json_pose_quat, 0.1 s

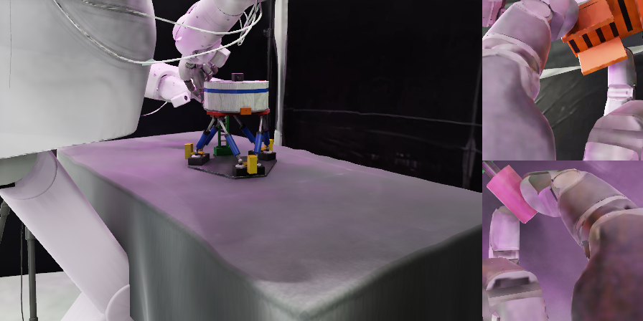R 430 149 170, 53 -2 -85, -32 -93 -18, 11, tips -45 -88 191, -45 -106 192, -27 -78 95, -8 -80 90, 11 -87 79. L 480 146 196, -35 -94 -7, 86 -29 -41, 29, tips -50 76 193, -51 118 195, -30 81 94, -8 84 90, 10 90 79. Camera -225 -891 267, 58 78 -22, 80 -60 0
{"right": {"position": [0.430, 0.149, 0.170], "rotation": [0.041, -0.944, 0.181, -0.271], "gripper": 0.011, "thumb": [-0.045, -0.088, 0.191], "index": [-0.045, -0.106, 0.192], "middle": [-0.027, -0.078, 0.095], "ring": [-0.008, -0.080, 0.090], "little": [0.011, -0.087, 0.079]}, "left": {"position": [0.480, 0.146, 0.196], "rotation": [0.262, 0.498, 0.536, -0.630], "gripper": 0.029, "thumb": [-0.050, 0.076, 0.193], "index": [-0.051, 0.118, 0.195], "middle": [-0.030, 0.081, 0.094], "ring": [-0.008, 0.084, 0.090], "little": [0.010, 0.090, 0.079]}}

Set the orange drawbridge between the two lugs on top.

{"right": {"position": [0.434, 0.148, 0.169], "gripper": 0.000, "thumb": [-0.046, -0.087, 0.192]}, "left": {"rotation": [0.261, 0.498, 0.536, -0.630], "gripper": 0.000, "thumb": [-0.051, 0.076, 0.194]}}
